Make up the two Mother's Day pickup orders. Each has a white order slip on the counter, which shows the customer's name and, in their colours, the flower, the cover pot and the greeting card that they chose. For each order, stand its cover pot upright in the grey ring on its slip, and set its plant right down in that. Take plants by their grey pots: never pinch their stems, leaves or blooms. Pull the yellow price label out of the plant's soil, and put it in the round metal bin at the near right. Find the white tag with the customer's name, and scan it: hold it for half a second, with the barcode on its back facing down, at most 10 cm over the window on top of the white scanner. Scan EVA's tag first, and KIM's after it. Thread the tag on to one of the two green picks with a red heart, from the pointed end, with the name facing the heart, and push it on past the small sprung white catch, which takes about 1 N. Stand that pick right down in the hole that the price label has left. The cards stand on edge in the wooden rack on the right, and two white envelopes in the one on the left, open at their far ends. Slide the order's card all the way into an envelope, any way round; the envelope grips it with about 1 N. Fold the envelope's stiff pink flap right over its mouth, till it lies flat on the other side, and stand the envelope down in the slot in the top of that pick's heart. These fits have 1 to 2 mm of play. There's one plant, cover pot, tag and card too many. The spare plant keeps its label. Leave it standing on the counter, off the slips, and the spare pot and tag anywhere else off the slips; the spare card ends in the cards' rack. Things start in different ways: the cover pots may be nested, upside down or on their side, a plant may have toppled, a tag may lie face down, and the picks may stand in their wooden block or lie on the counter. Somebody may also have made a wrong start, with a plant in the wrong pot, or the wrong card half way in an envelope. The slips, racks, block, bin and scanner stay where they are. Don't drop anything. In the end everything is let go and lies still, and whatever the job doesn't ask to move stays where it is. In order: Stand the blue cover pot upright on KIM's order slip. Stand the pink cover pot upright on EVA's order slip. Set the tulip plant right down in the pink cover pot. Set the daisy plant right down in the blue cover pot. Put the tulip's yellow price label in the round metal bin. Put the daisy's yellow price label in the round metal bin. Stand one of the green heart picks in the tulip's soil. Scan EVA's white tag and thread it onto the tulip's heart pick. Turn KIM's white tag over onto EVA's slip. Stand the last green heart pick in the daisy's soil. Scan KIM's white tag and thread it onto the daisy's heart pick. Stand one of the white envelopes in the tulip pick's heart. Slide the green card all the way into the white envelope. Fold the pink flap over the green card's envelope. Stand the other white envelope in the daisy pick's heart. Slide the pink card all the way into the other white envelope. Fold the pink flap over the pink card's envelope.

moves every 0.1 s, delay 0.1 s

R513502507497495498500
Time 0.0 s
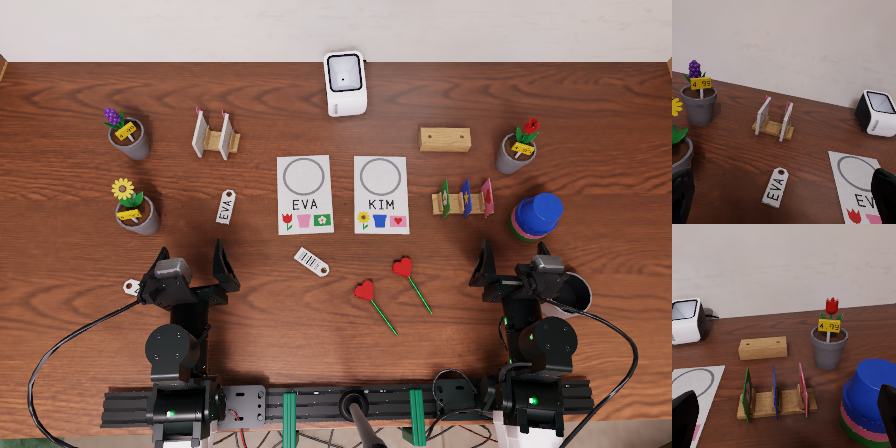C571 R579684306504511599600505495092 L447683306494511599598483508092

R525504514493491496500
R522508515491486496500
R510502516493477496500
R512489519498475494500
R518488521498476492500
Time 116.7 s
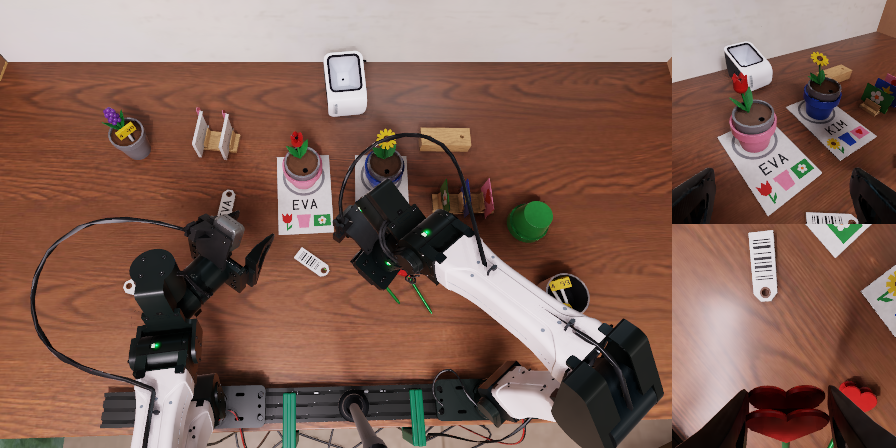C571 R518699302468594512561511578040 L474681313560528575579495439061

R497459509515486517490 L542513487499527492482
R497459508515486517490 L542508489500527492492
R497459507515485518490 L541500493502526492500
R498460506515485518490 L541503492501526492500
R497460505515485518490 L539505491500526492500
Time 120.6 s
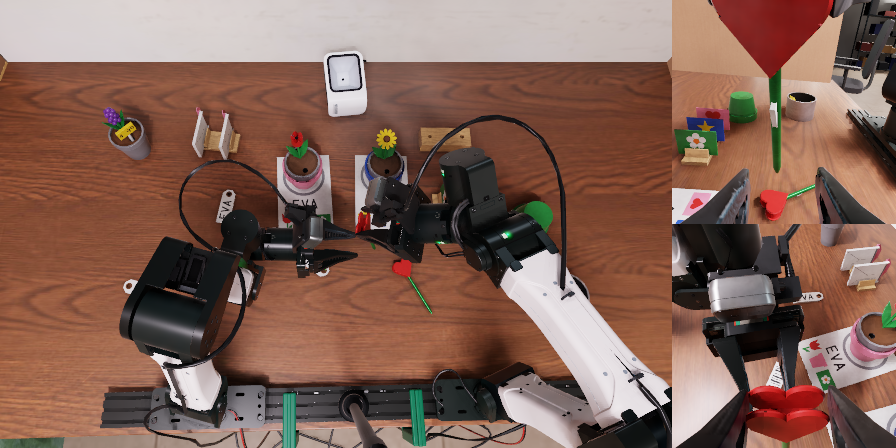C571 R514670309420556519524501597040 L516690306600501496496492400035

L513499506499495498500
L511498507499495499500
L509498507500495498500
L508498507500496498500
L508499506500496499500
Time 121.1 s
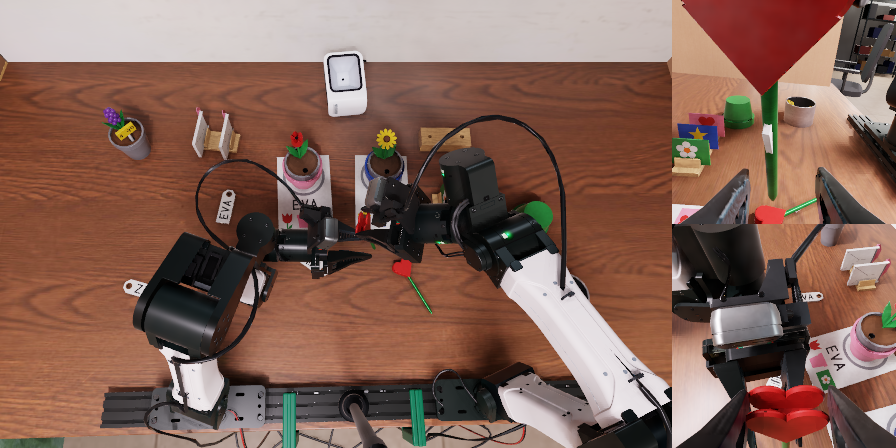C571 R514670309420556519524501597040 L521691306600500497497491401035

L508498505501496498500
L506498505501496498500
L503498506501496499500
L500497506501496499500
L500497505502497499500
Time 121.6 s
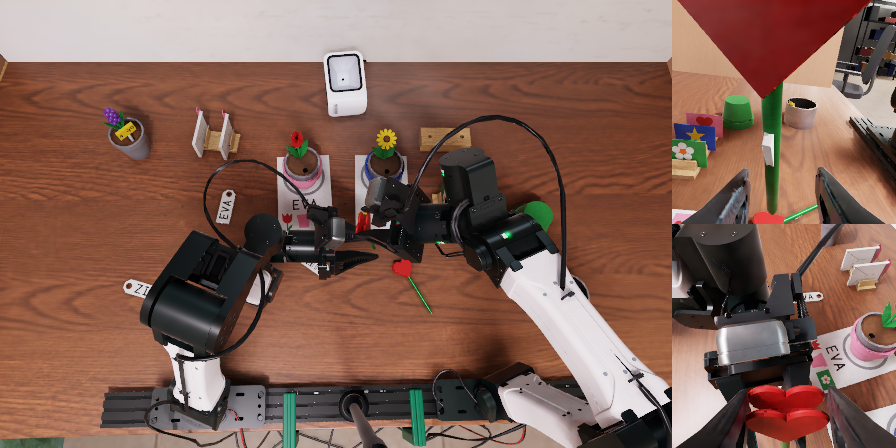C571 R514670309420556519524501597040 L524691306600500497497489401035

L500497505502497499500
L500497505502497499500
L500497504501498499500
L500498502
hold
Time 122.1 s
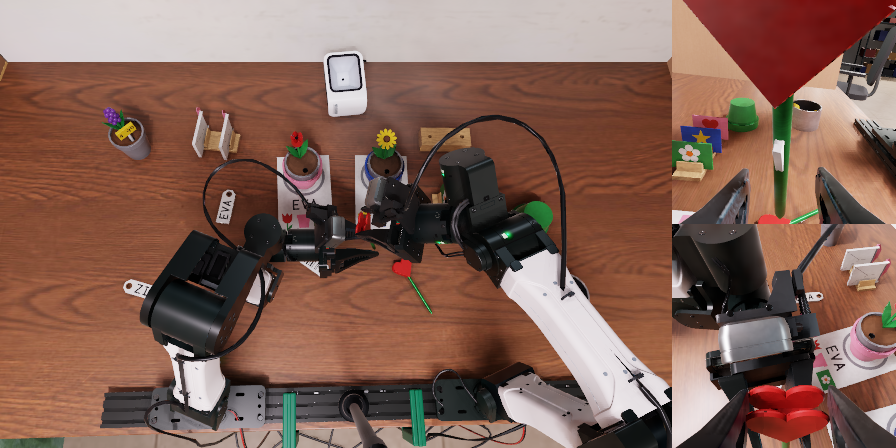C571 R514670309420556519524501597040 L524690307600499499499490400035

hold
hold
hold
L500501500500500500465
L500501500500500500465
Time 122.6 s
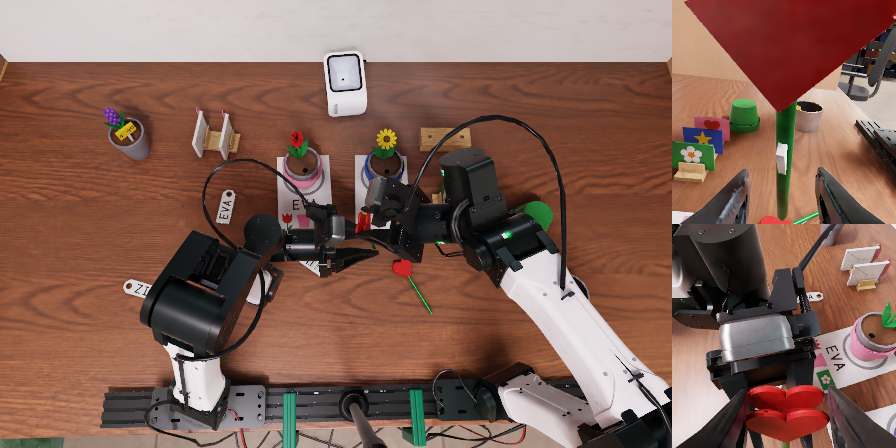C571 R514670309420556519524501597040 L524690307600499500500490400022

L499501500500500500490
hold
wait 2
R500500500501500500523
R500500500501500500523
R500501500500500500519
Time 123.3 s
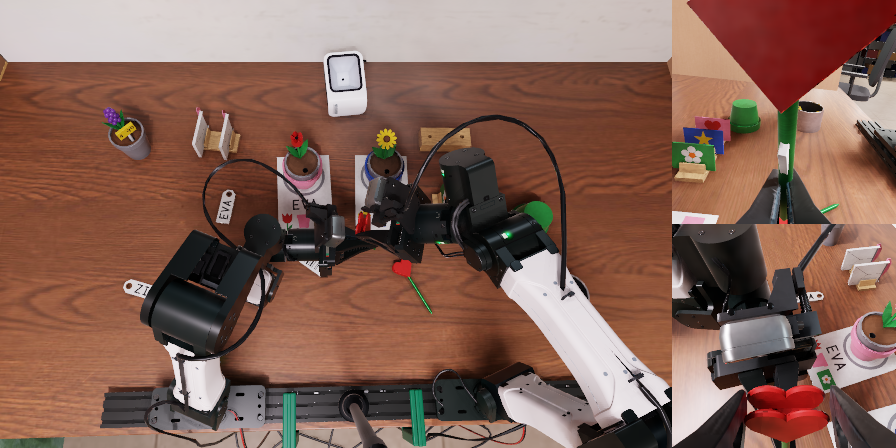C571 R514670309420556519524501597052 L524690307600499500500491400005

hold
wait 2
R498502502498500492500
R496503504496500485500
R495502507498500487500
R496505505499499485500
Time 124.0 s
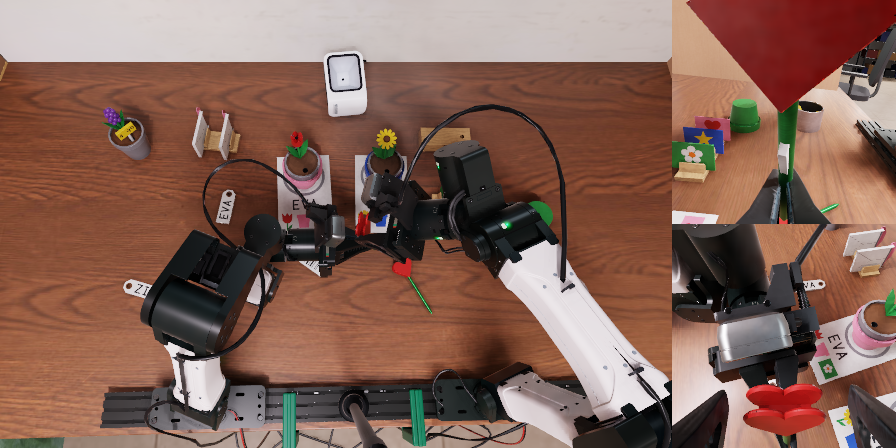C571 R514670309423562517525504597061 L524690307600499500500491400005

R499507501497500481500
R498507501497499478500
R499506503498499477500
R500508504497500476500
R501508504497501476500
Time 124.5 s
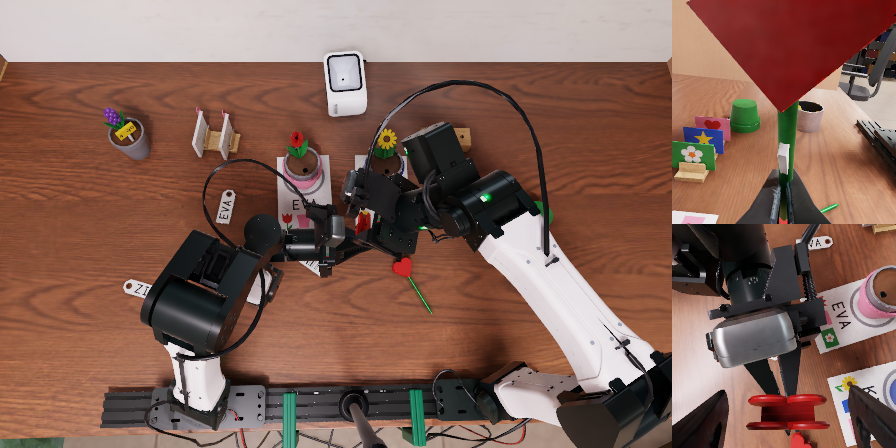C571 R513671309443581511524504597061 L524690307600499500500491400005

R504507502497501477500
R507505500498501478500
R505504501499501485500
R502504503501501491500
R501505501500501495500
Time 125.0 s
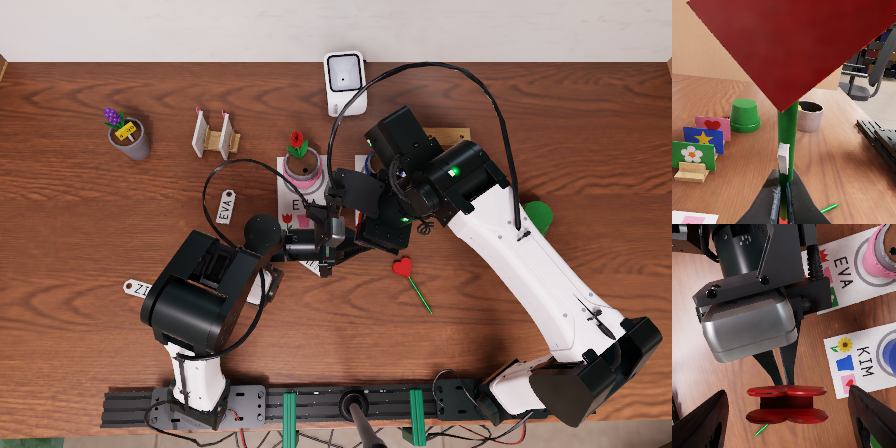C571 R515671309464593507524502597061 L524690307600499500500491400005

R500506499499501496500
R498505498498501497500
R498505497498501497500
R498504498
R499502499
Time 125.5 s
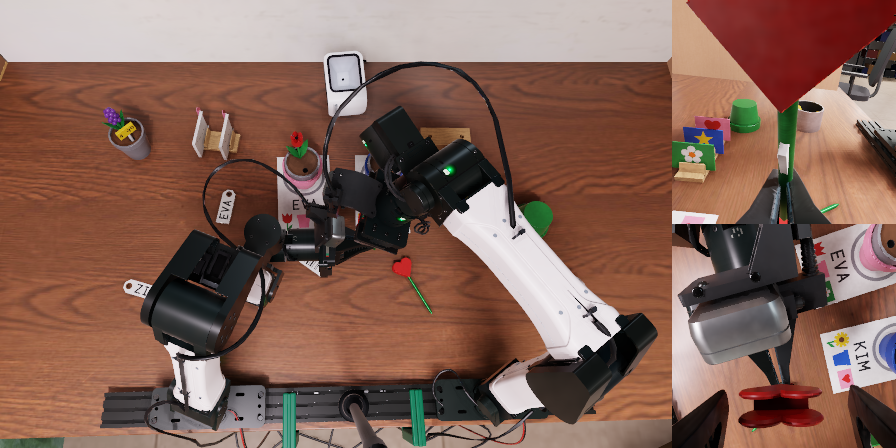C571 R515672309467594507525501597061 L524690307600499500500491400005

R500501499
hold
hold
hold
R500500499500499500460
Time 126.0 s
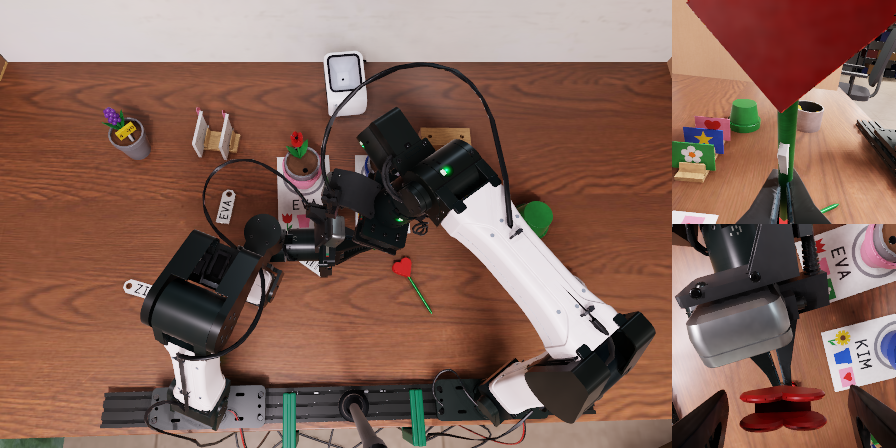C571 R515672309468595507526501597061 L524690307600499500500491400005

R500500500500499500460
R500500500500499500460
R500500500500500500461
R500500500500500500461
R500500500500500500461
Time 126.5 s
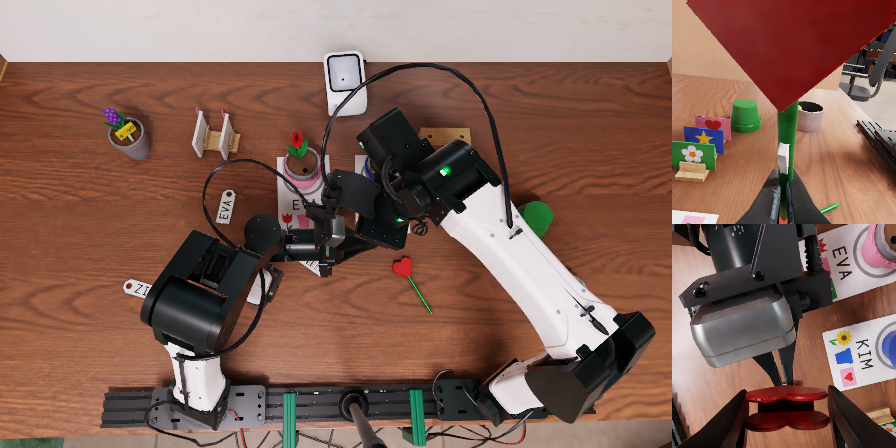C571 R515672309468595507526501597040 L524690308600499500500490400005

L500500499500500500530
L500500499500500500530
L500499500501500500518
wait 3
L486499498
L471498496
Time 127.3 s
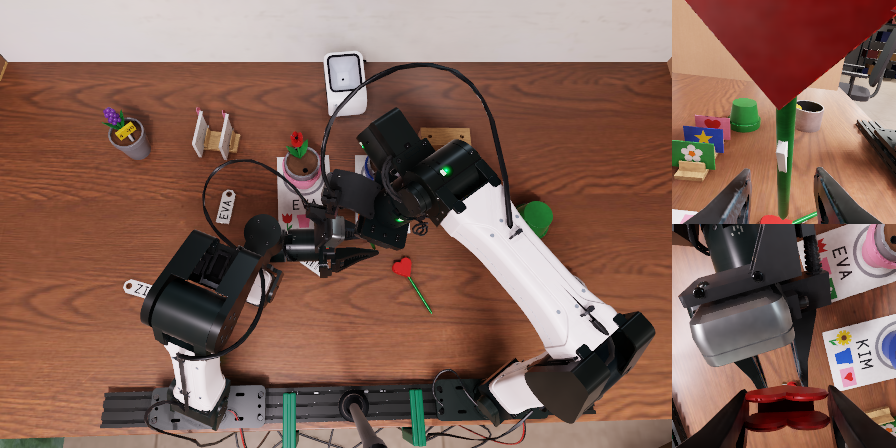C571 R515672309468595507526501597040 L523691307600499500500490401033

L459496493
L471492493503502499500
L476498499502496501515
L475505505500488503515
L470508512499482506507
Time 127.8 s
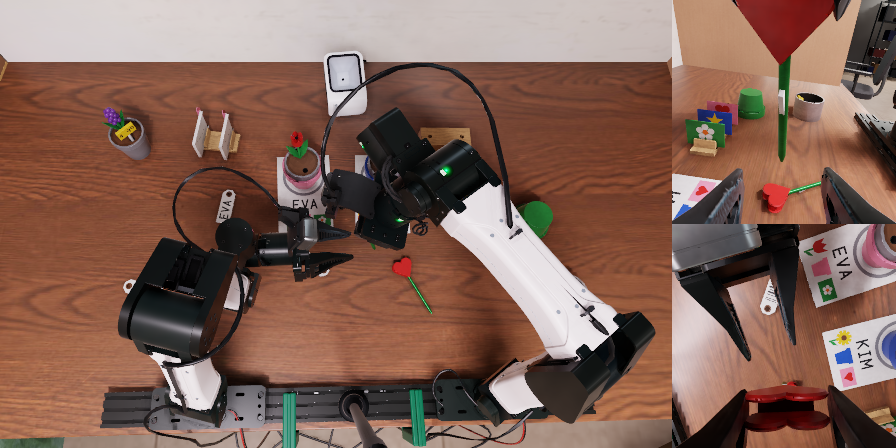C571 R515672309468595507526501597040 L511692307600502505505486401044

L469505516501479507500
L468502520505477508500
L466504521505477509500
L463507523504476510500
L461507523504476510500
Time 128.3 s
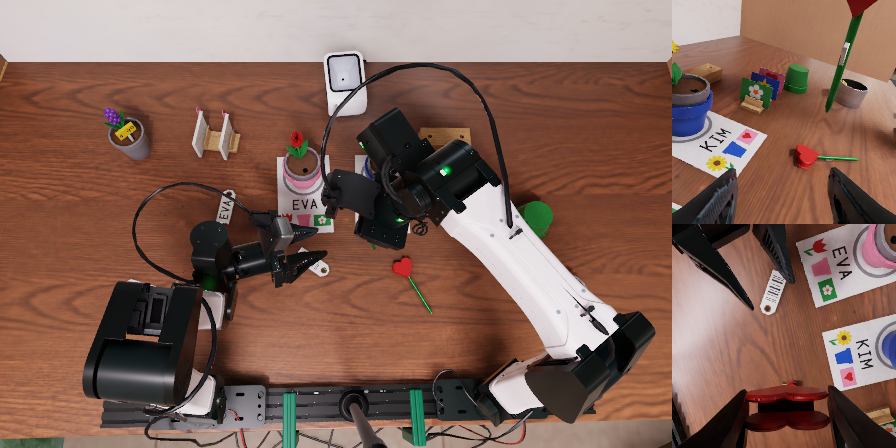C571 R515672309468595507526501597040 L499697311594514530532478408047

L459508523503476510500
L457509523502477511500
L457505526503478511500
L458499529505479511500
L467495526506483509500
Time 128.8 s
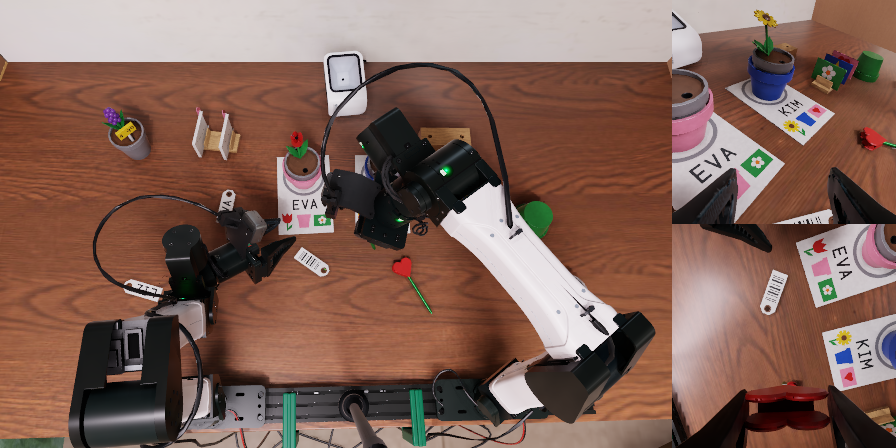C571 R515672309468595507526501597040 L483702318579526555560481422047

L465496526504482509500
L461498526502481509500
L468496522502484507500
L466496523503483508500
L461497524501481509500
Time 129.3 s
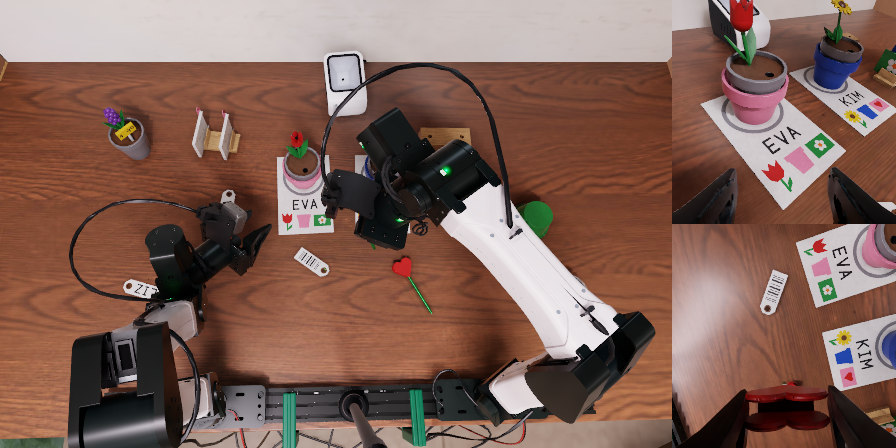C571 R515672309468595507526501597040 L472705324565534568576485436047

L455504525498477509500
L454508525496476509500
L466505519497482507500
L469505518497482507500
L470505519498481508500
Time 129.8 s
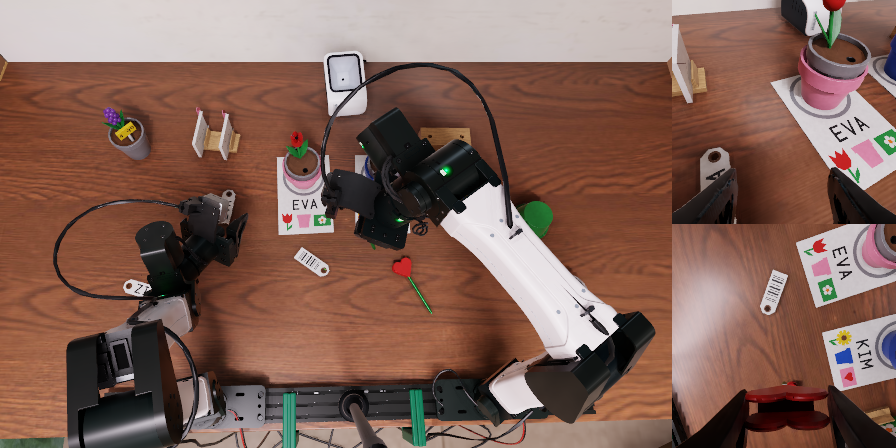C571 R515672309468595507526501597040 L458709330542544579590491457047

L472510516497480508500
L477514511496481506500
L483513508497484505500
L486513505497486504500
L489511502497489503500
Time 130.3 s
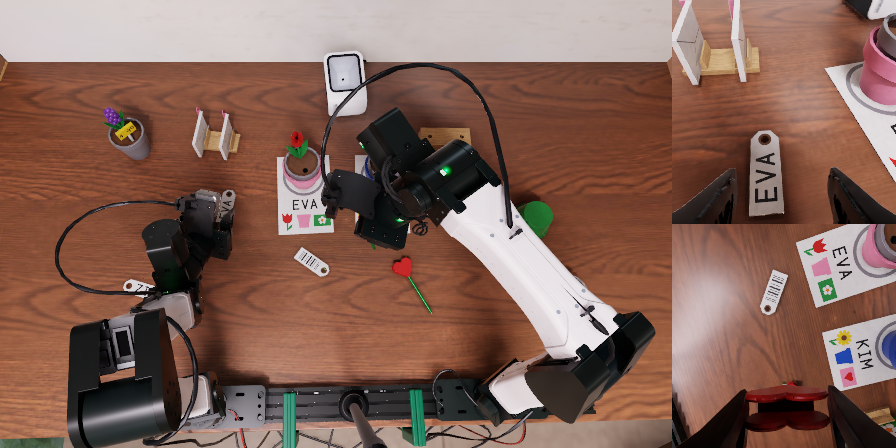C571 R515672309468595507526501597040 L451714333522550584597498476047

L492510502499492501500
L495509504500495501500
L497511504500496500500
L498511504
L498510504
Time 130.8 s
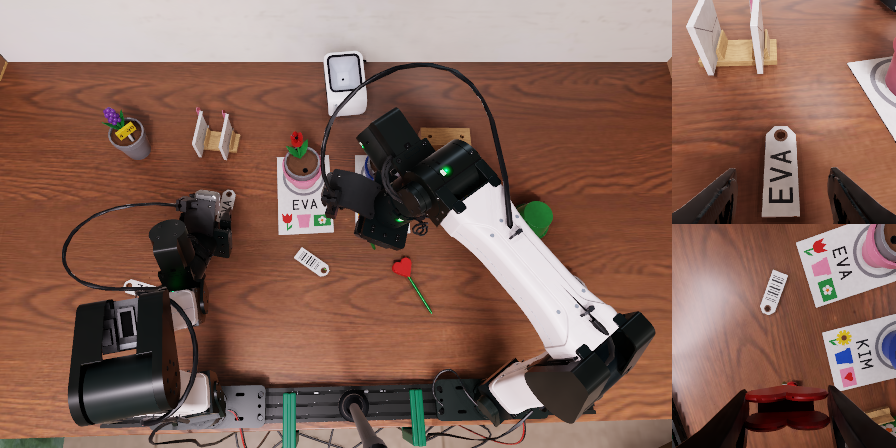C571 R515672309468595507526501597040 L449717335516551585598500482047

L499508502
L499503502
L500500502
L500500502
L500500502
L500500502
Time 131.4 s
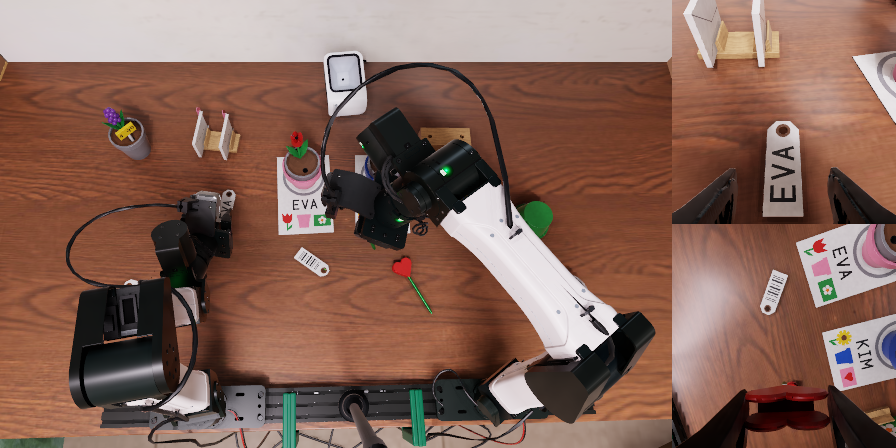C571 R515672309468595507526501597040 L448719335515551585599500483047

hold
hold
hold
hold
L500508501501500500500
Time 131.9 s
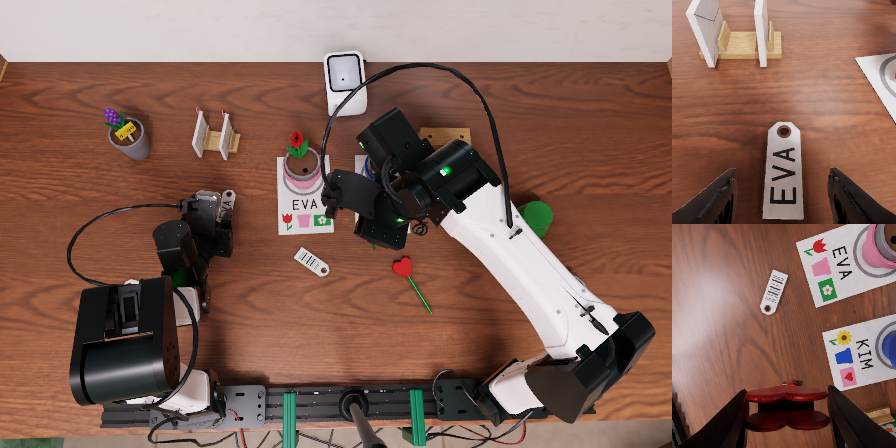C571 R515672309468595507526501597040 L448719335514551585599499484047

L500515502
L500522498499501500500
L500521496
L500516496
L500514497
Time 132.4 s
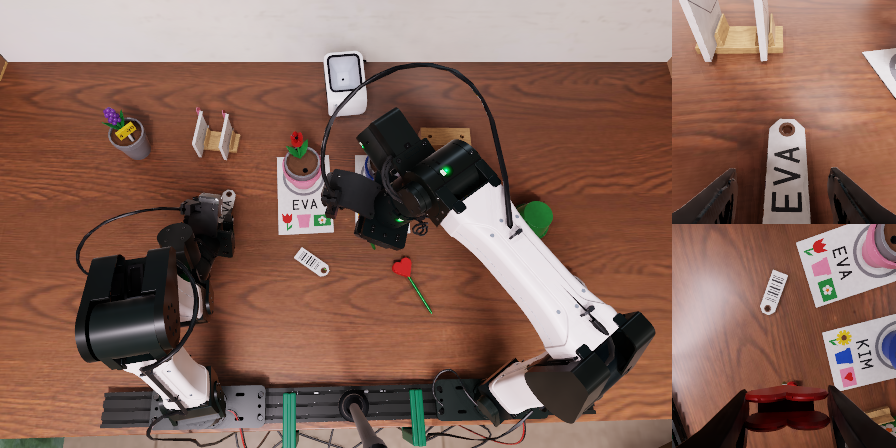C571 R515672309468595507526501597040 L448724337514549586599500484047

L500512497
L500511497
L500510498
L500509498
L500506498
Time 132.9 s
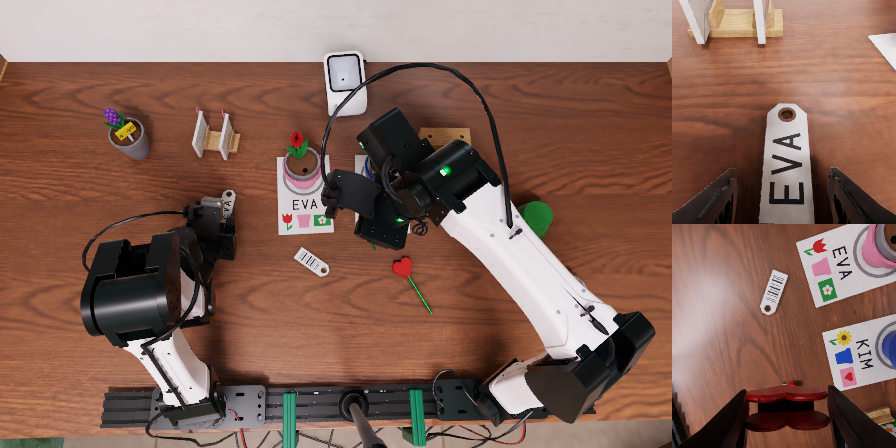C571 R515672309468595507526501597040 L448728336514549586599500484047

L500503499
hold
hold
L500501499501500500460
L499501499501500500460
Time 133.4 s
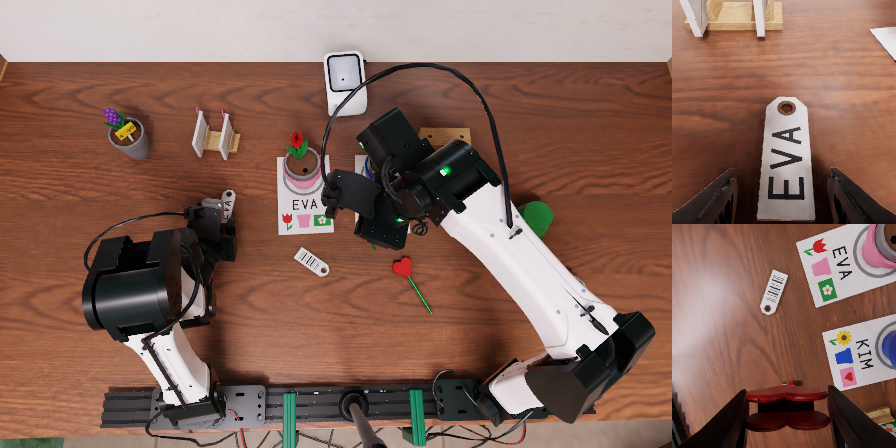C571 R515672309468595507526501597040 L448729336514549586599500484037

L500503498499500500474
L500502498499500500474
L500502498499500500474
R500491500504500506490 L499488501502500501490
R499482500508500513490 L499474505505500501490
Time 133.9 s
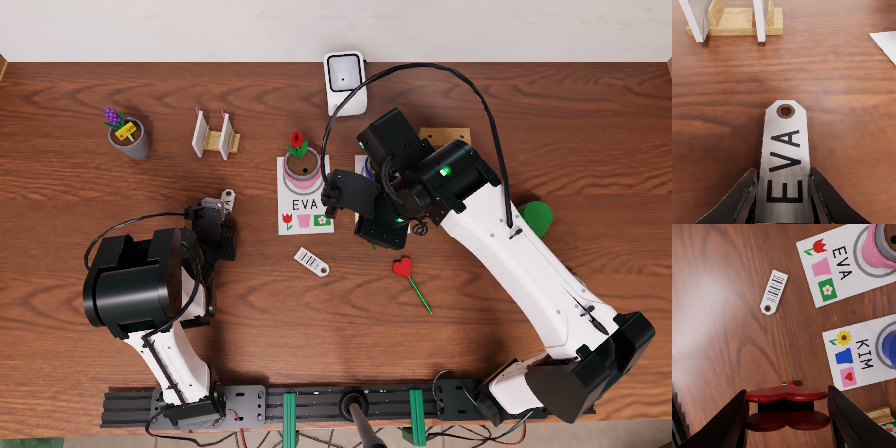C571 R515672309468595507526501597040 L448729337514548586599500484027

R497474500510500517490 L499460501503500501490
R496468496510499519490 L500449498503500501490
R496472497508499516490 L500441503506500501490
R498481496505499513490 L501442508508500501490
R498486497503500511490 L502445512508500501490
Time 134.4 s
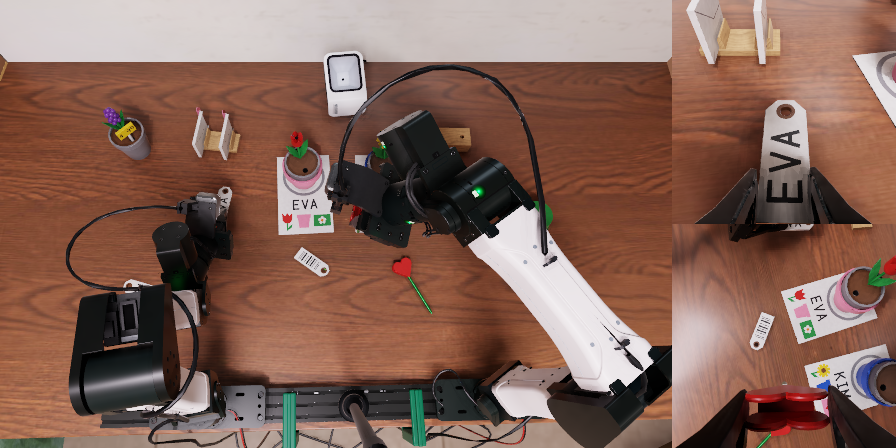C571 R511663311451585520525492596040 L448718334514552584599499484027

R499486497503500511490 L503441517510501502490
R497484499504500511490 L509441523510501501490
R496483500505500512490 L514444527509500501490
R495483501505500512490 L518446529507499500490
R498489498502500509490 L511457522506498500490
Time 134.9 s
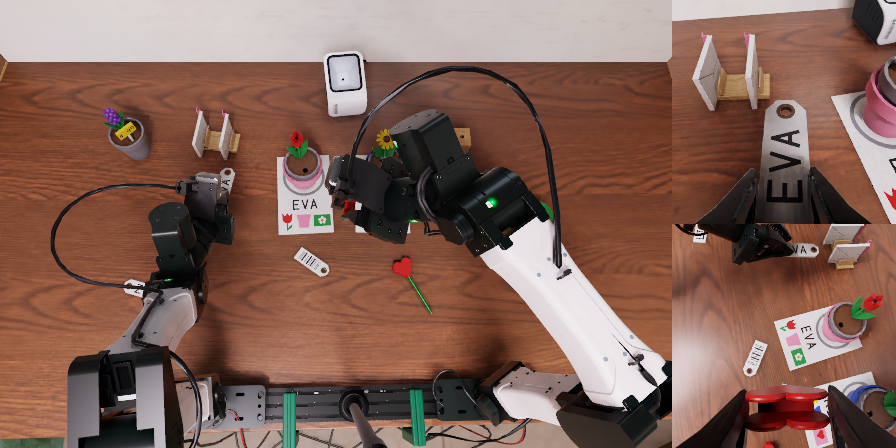C571 R508657313440576526525487596040 L453703338516551585598500481027

R502493496500501506490 L513462527506498500490
R504497496499501504490 L518469531504498499490
R504497497499501503490 L523472535502498499490
R504497497500501503490 L523476535502498499490
R504497498500501503490 L523476536503497499490
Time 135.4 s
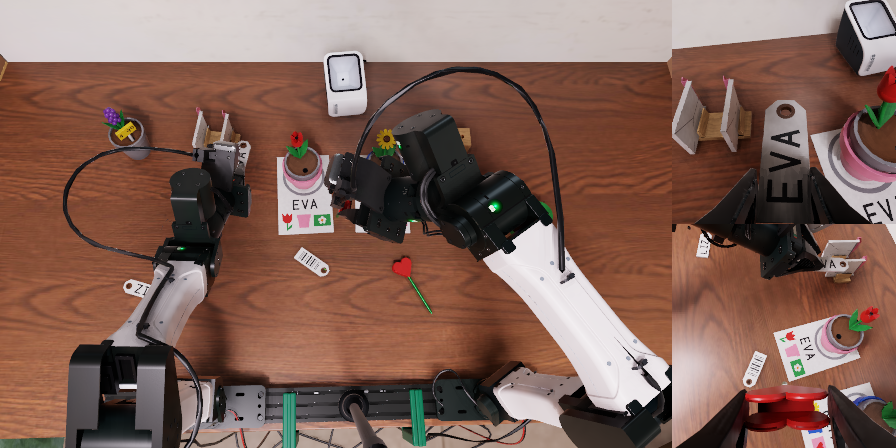C571 R507656312437573526525487596040 L462694348517550585598500480027

R504497498 L524474537503497499490
R502498499 L516478527503497499490
L516479528504497499490
L519481531503497499490
L526481536503498499490
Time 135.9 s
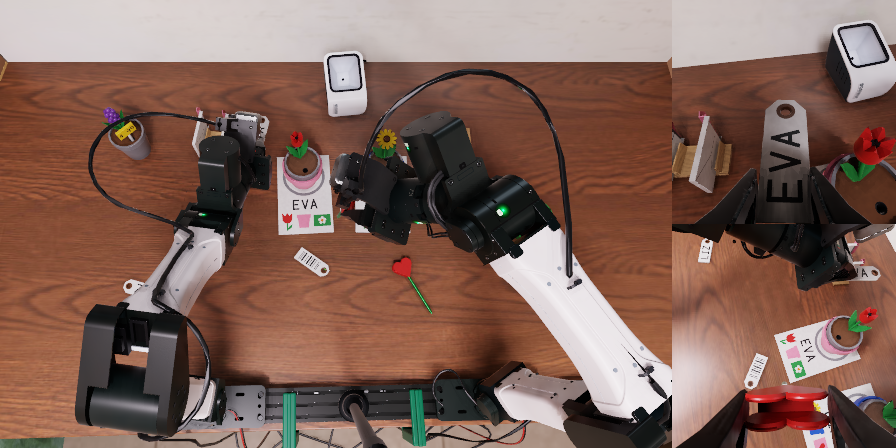C571 R508655312436572527526488596040 L471690359517550585598500481027

L518482527503498499490
L518482527503498499490
L521483531503498499490
L527483537504499499490
L519486527503499499490
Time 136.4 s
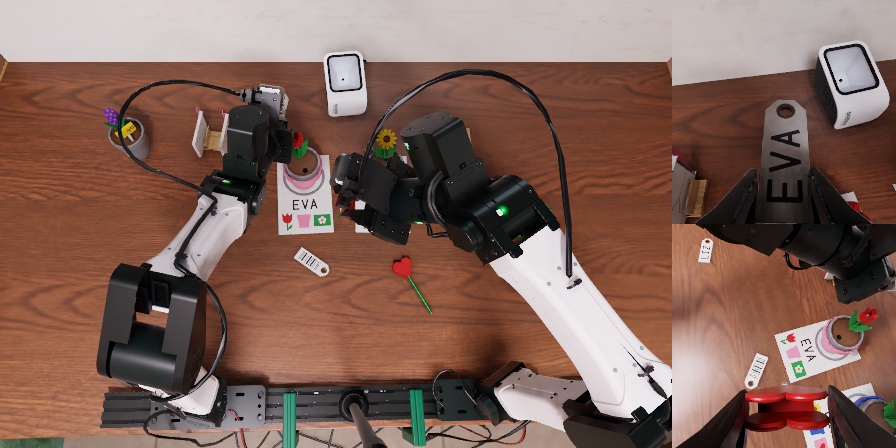C571 R508655312436572526526488596040 L479688369516551585598500481027

L519488526503498499490
L522488530503498499490
L528488536503498499490
L520489526503499499490
L519490527503498499490
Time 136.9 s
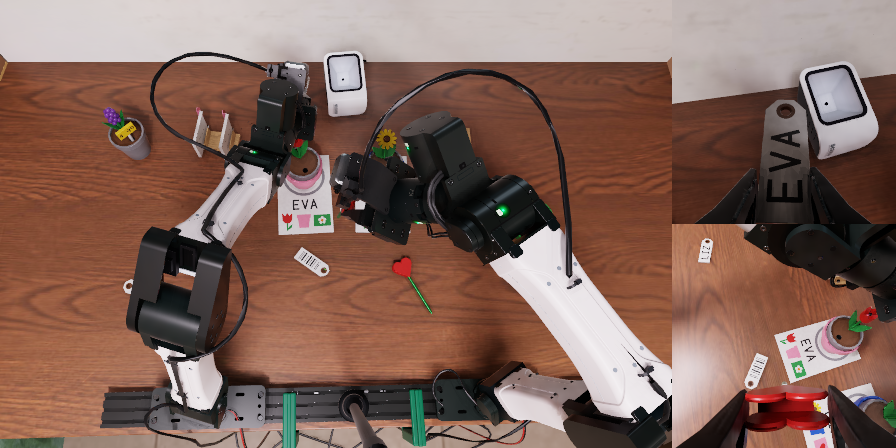C571 R508655312436572527526488596040 L490688382517551584598500480027

L521491530503498499490
L528492536503499499490
L521494525
L520496525503499499490
L522496529503498498490
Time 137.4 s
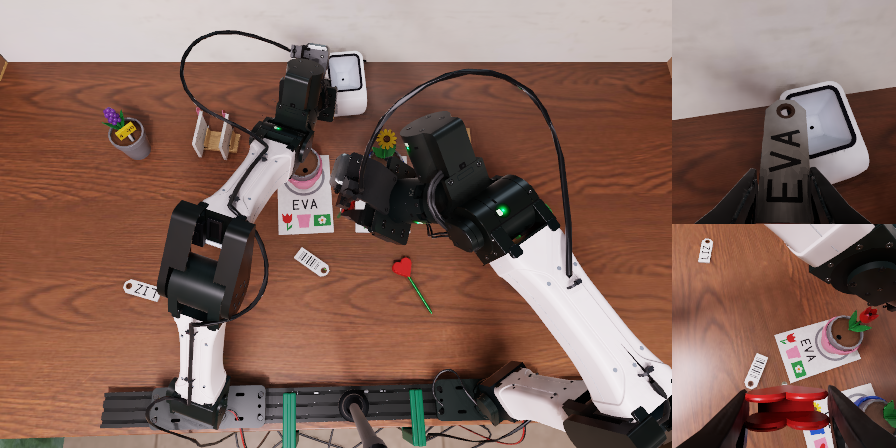C571 R508655312436572527526488596040 L498689392517551584598500480027

L526498533503498498490
L520499523
L516501519
L513500518
L513500518502499499490
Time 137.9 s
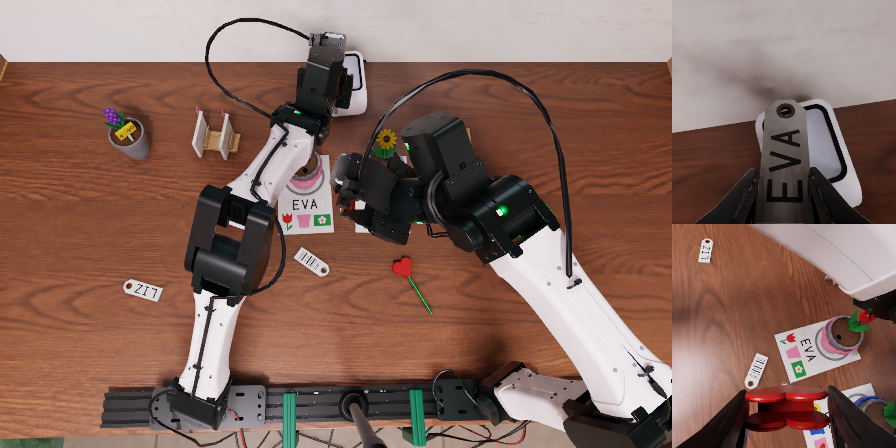C571 R508655312436572527526488596040 L506693401517551585598499481027

L512503514
L511501512
L510498510
L509496509
L509496509
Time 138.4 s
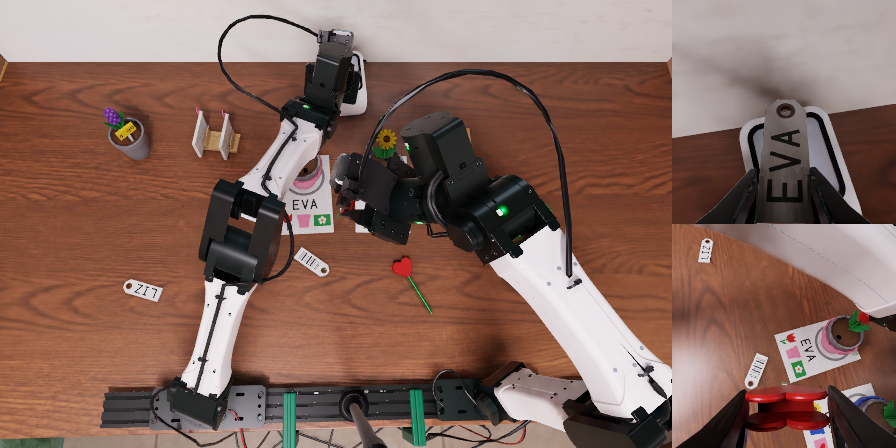C571 R508655312436572527526488596040 L509697405517551584598499481027

L508497509502499500490
L507498509
L506497507
L505494506
L504493504
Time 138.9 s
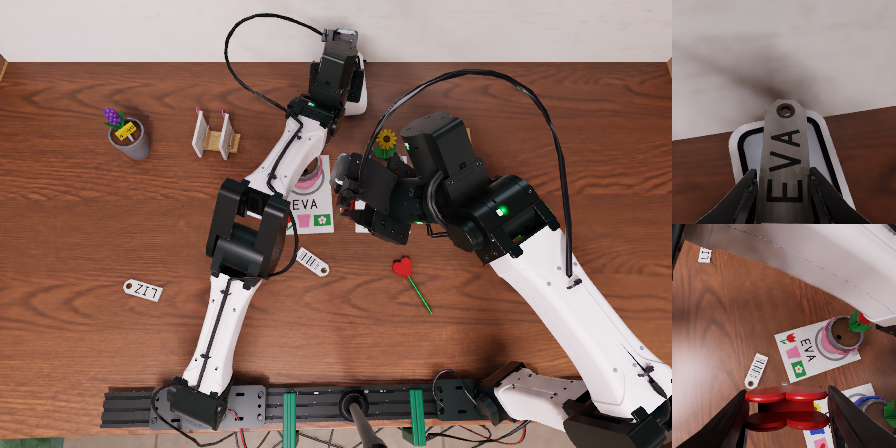C571 R508655312436572527526488596040 L511699407517552584598500481027

L504492504
L504492503
L504492503
L503494503
L502497502
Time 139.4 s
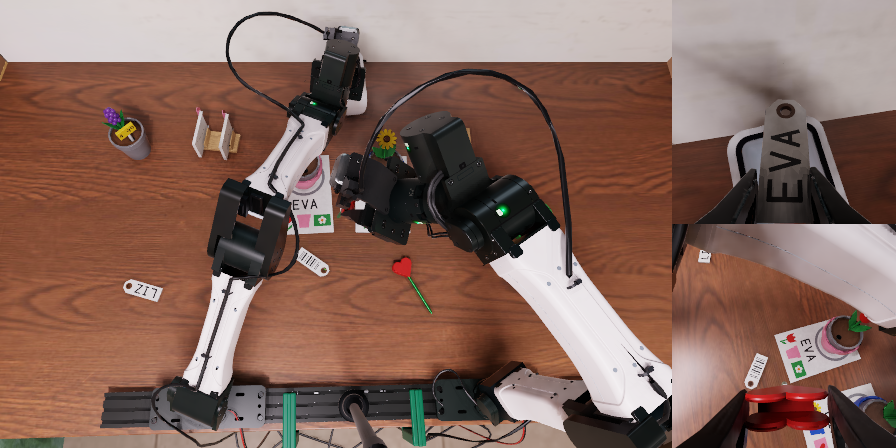C571 R508655312436572527526488596040 L512697408516550585598500481027

hold
hold
hold
hold
hold
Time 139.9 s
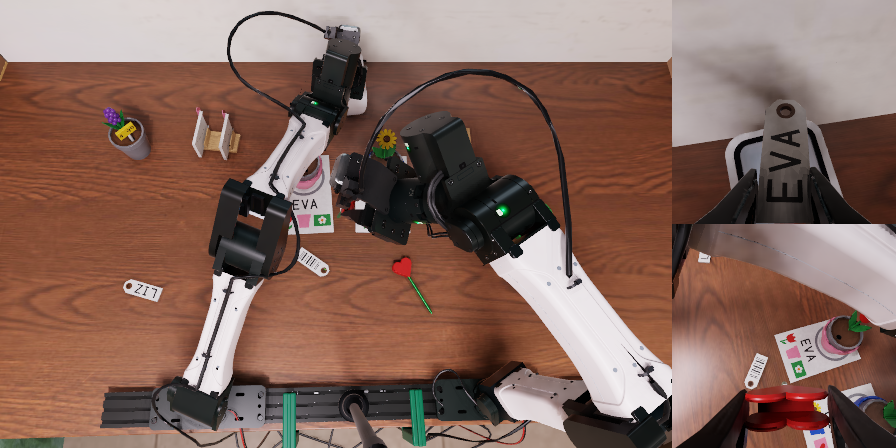C571 R508655312436572527526488596040 L512697408516550585598500481027

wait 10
L492494490500502500490
L485488479500504500490
L479481470500506500490
L479460469504508499490
L476448469507509498490
L474452466507510499490
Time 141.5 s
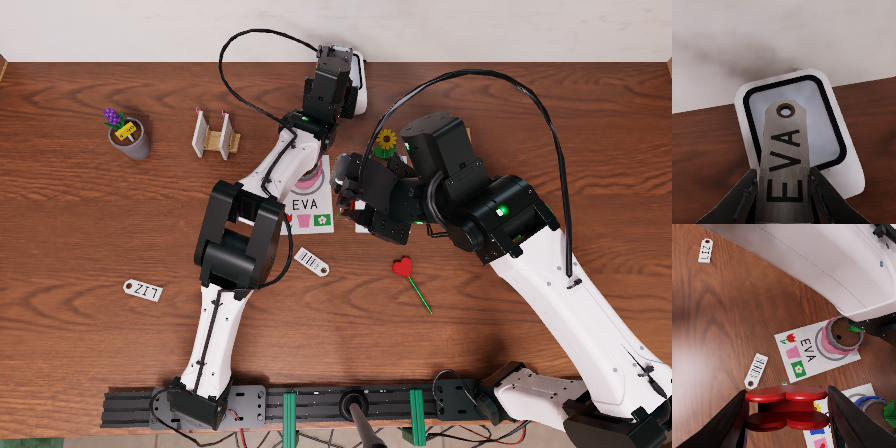C571 R508655312436572527526488596040 L507700399518554582598500478027

L475464462505511500490
L482476471503509500490
L485480469503510500490
L485480464504510500490
L482478457504511500490
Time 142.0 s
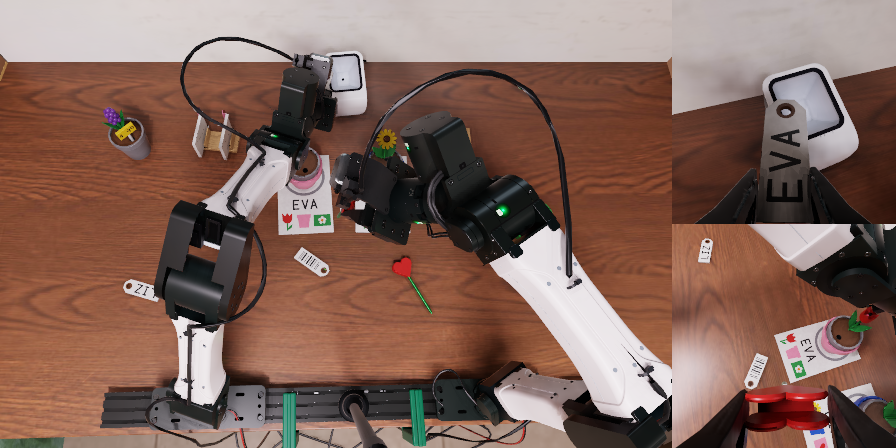C571 R508655312436572527526488596040 L499693387525552581595500470027

L486475467505509499490
L488476467505509499490
L490481461504510499490
L488485454503510500490
L491483465504509499490
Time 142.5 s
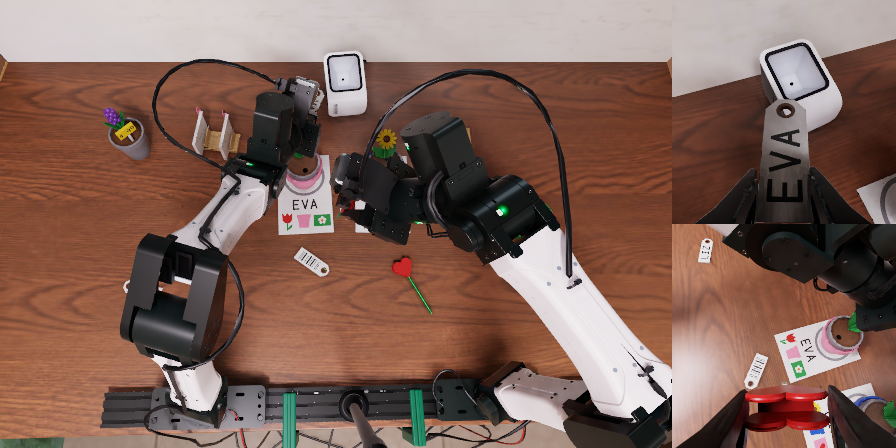C571 R508655312436572527526488596040 L493691372532552579593500462027

L493483464505509499490
L494487459504509499490
L493491452503510500490
L495488464504509500490
L498490466504509499490
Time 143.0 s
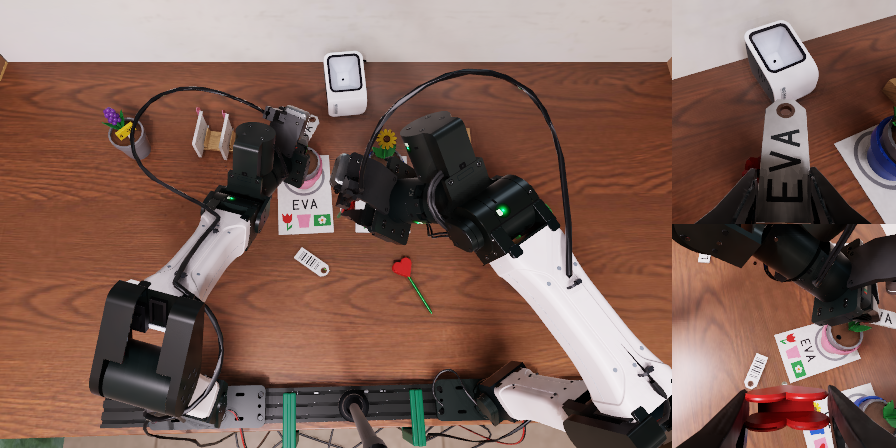C571 R508655312436572527526488596040 L490689358539552576589500455027

L500494463503509500490
L501497457502510500490
L503495456503510500490
L505497453503511499490
L506501450502511499490
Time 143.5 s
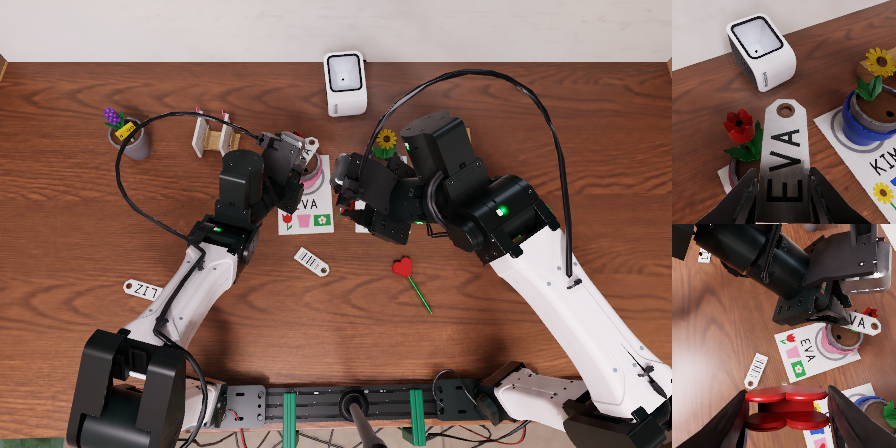C571 R508655312436572527526488596040 L489688345544550574586500449027

L509503448501511500490
L509502459501510500490
L510503460502509499490
L510507457501509499490
L512510450501510499490
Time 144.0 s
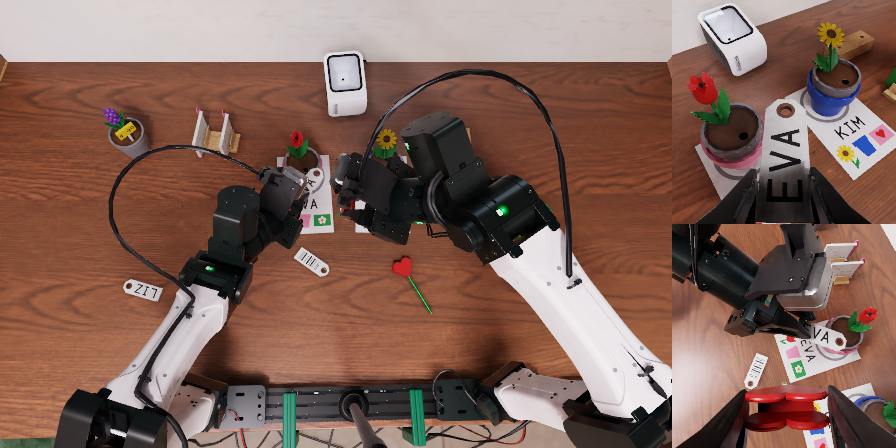C571 R508655312436572527526488596040 L491689329551550570581500442027

L509506464501508499490
L510507464500508499490
L511510462500508500490
L511511459500509500490
L506508470500506500490
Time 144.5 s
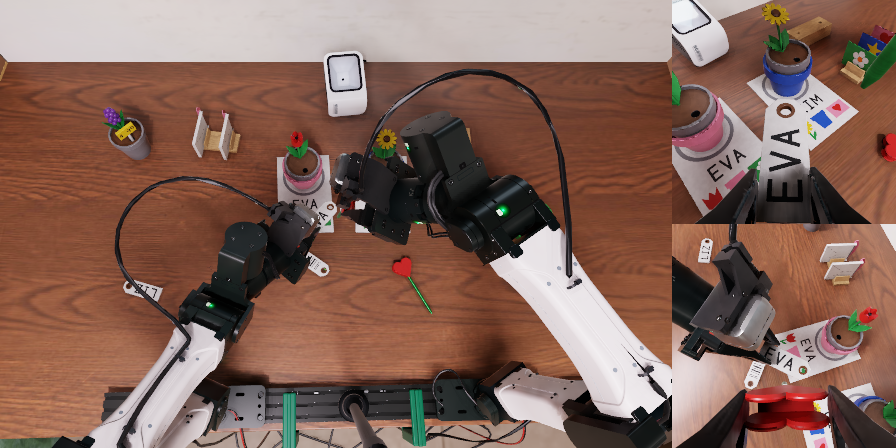C571 R508655312436572527526488596040 L497691315558549565574500433027

R499507502498500499490 L501506482
R497512504496500498490 L499506490
R496517505495500497490 L498506492
R496519506495500497490 L498507492
R496517505495500497490 L498507492
